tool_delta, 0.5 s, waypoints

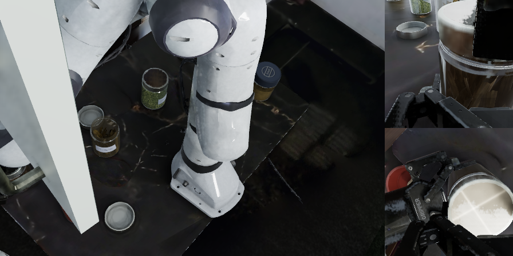R -322 895 394, 0 100 0, 98 0 20, 77. L -312 969 401, 87 30 38, 40 0 -92, 81. Camera 1004, 13 85 51, 99 -15 0

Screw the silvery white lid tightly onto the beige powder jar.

R501500505500500555460 L500500500500499501460
